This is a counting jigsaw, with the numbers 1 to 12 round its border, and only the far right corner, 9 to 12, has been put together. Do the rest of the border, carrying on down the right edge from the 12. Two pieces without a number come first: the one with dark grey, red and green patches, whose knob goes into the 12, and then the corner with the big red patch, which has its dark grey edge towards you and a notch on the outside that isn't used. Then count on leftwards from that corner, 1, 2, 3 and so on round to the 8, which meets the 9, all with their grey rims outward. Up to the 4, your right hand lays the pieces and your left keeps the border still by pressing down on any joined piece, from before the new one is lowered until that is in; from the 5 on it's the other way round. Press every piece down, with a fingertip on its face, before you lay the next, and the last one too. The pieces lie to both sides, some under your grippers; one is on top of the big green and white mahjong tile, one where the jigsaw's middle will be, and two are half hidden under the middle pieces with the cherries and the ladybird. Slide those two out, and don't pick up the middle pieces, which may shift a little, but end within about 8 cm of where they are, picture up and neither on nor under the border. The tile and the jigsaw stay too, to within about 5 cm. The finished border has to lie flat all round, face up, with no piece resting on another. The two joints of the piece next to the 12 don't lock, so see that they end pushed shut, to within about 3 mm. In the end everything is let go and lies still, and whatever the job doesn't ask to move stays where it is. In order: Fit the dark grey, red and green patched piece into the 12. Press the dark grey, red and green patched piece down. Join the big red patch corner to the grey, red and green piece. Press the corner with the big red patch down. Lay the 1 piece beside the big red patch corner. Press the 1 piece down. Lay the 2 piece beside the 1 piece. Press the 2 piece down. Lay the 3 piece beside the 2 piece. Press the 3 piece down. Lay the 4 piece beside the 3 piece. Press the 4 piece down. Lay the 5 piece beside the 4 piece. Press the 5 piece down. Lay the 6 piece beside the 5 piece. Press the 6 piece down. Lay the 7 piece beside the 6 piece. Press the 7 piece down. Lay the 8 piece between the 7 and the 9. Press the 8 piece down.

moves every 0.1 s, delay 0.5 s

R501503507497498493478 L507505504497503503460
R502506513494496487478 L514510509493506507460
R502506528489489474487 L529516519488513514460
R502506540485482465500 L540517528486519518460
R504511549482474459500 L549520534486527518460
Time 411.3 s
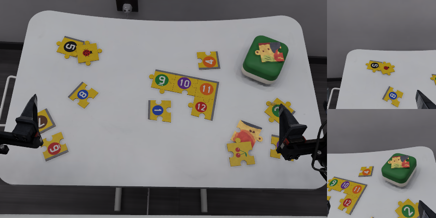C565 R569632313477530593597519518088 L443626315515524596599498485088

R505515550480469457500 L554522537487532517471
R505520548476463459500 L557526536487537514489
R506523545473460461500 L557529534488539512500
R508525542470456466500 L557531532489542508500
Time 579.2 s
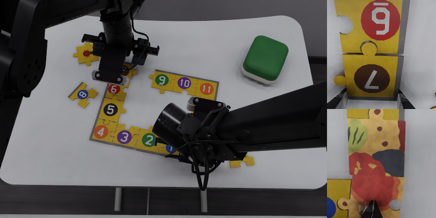C565 R527677307503596529598503480000 L485677361500600501403500522050

R508509493496501499500
R507509492496501499500
R507509492496501499500
R507509492496501499500
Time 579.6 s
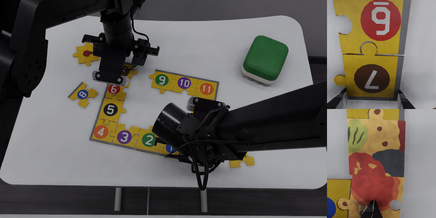C565 R527677307503596529598503480000 L485677361500600501403500522050

R507509492496501499500
R507509492496501498500
R507509492496501498500
R508509493496501499500
R508509493496501499500
R507509492496501499500
R507509492496501499500
R507509492496501499500
R507509492496501498500 L499500499
R507509492496501498500 L499500498
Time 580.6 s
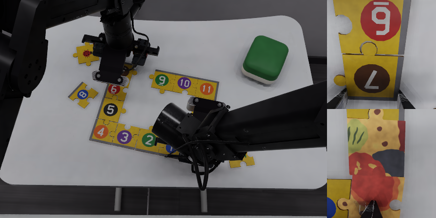C565 R527677307503596529598503480000 L485677361500600501403500522050

R508509493496501498500 L499500498
R508509493496501499500 L499500498
R508509493496501499500 L499501498
R507509492496501499500 L499500498
R507509492496501499500 L499500498
R507509492496501499500 L499500498
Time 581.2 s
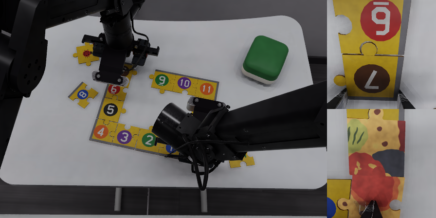C565 R527677307503596529598503480000 L485677361500600501403500522050

R507509492496501499500 L499499498500500500515
R507509492496501498500 L500498499500500500515
R507509492496501498500 L501498500500500500511
R508509493496501499500 L503499501
R508509493496501499500 L503494502
R507509492496501499500 L503488503
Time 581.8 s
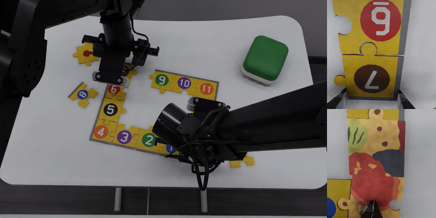C565 R527677307503596529598503480000 L485677361500600502402500522051

R507509492496501499500 L503487503
R507509492496501498500 L503487504
R507509492496501498500 L502489500
R508509493496501498500 L501490496501500498500
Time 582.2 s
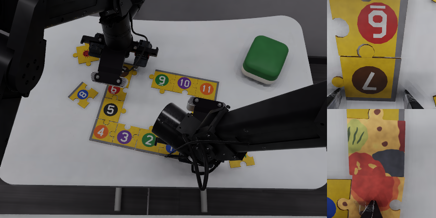C565 R527677307503596529598503480000 L484677361499600501402499522063

R508509493496501499500 L501493492
R508509492496501499500 L501495491
R507509492496501499500 L502497494502500497460
R507509492496501498500 L503498498502500497460
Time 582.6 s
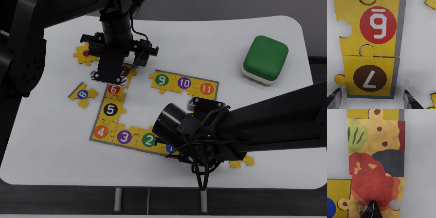C565 R527677307503596529598503480000 L484676360499600500402499522063

R507509492496501498500 L503500502502500497460
R508509493496501499500 L503501504502500498468
R508509493496501499500 L503502505503500499480
R507509492496501499500 L501505504
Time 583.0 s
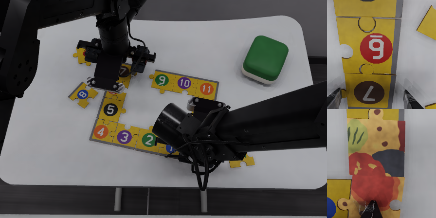C565 R527677307503596529598503480000 L483676356498600498402499522063

R507509492496501498500 L500506503
R507509492496501498500 L499508502
R508509492496501499500 L498511501
R508509493496501499500 L498513500
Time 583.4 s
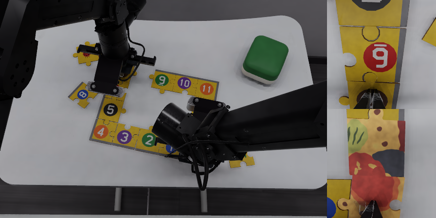C565 R527677307503596529598503480000 L484677354501600498402501522002

R508509493496501499500 L498514499
R507509492496501498500 L498514499
R507509492496501498500 L498513500
R508509492496501498500 L498513500
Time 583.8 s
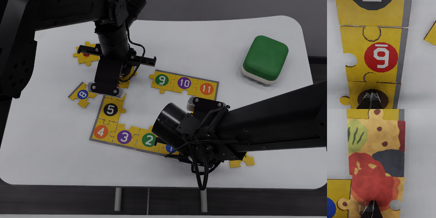C565 R527677307503596529598503480000 L484677354501600500402501522000

R508509493496501499500 L498514499
R508509493496501499500 L498514499
R507509492496501499500 L498513500
R507509492496501499500 L498513500
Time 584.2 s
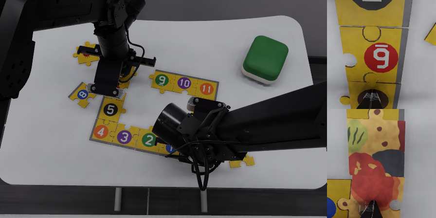C565 R527677307503596529598503480000 L484677354502600501402501522000

R507509492496501498500 L498514499
R507509492496501498500 L498514499
R508509492496501499500 L498513499
R508509493496501499500 L498513500
R508509492496501499500 L498514499
R507509492496501498500 L498514499
R507509492496501498500 L498514499
R508509492496501498500 L499506503
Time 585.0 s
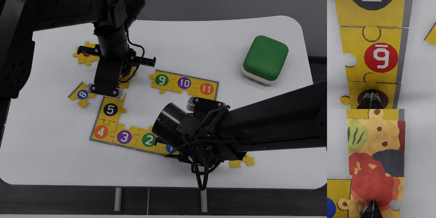C565 R527677307503596529598503480000 L484677354502600501402502522000

R508509493496501499500 L501498506
R508509493496501499500 L501492505
R507509492496501499500 L501487505
R507509492496501498500 L500484504501492500540
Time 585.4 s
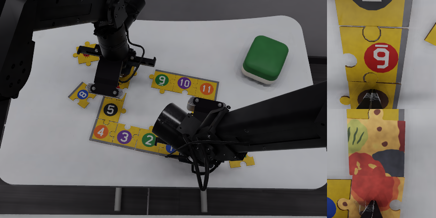C565 R527677307503596529598503480000 L484677354502600501402502522000

R507509492496500498500 L499482503501484499540
R508509492496501498500 L497483503502466499540
R508509493496501499500 L496486503502452499535
R508509493496501499500 L494490501501441499522
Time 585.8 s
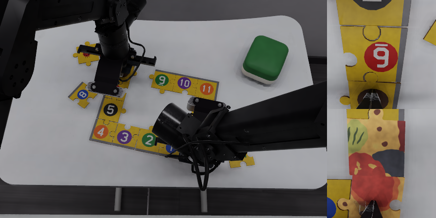C565 R527677307503596529598503480000 L484677354501600499402501522000

R507509492496501499500 L493492501501436499510
R507509492496501499500 L493493501501433499500
R507509492496501498500 L494493502502433499500
R507509492496501498500 L494493502502432499500
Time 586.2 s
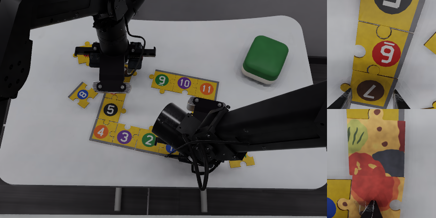C565 R527677307503596529598503480000 L483673354500600499400500503042

R508509492496501498500 L494493503502432498500
R508509493496501499500 L495493503502433498500
R508509493496501499500 L496493503502433498500
R507509492496501499500 L496493503502432498500
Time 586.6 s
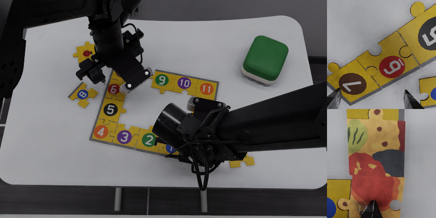C565 R527677307503596529598503480000 L480672352500600497424498435064

R507509492496501499500 L496494502502432498500
R507509492496500498500 L496494502503432498500
R507509492496500498500 L496494503503433498500
R508509492496501498500 L496493504503433499500
